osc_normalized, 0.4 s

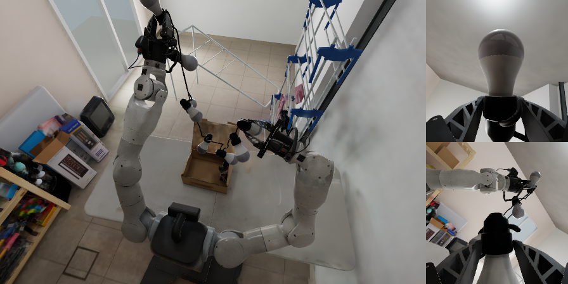R 338 -180 851, 35 94 7, 64 -29 71, 40. L 541 177 1096, 76 1 65, -19 -95 24, 40. Camera -139 -166 1412, 56 14 -82, 24 -97 0

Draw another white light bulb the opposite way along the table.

[0.003, 0.003, -0.001, -0.002, -0.001, -0.002, 1.00, 0.000, 0.000, 0.000, 0.000, 0.000, 0.000, 1.00]
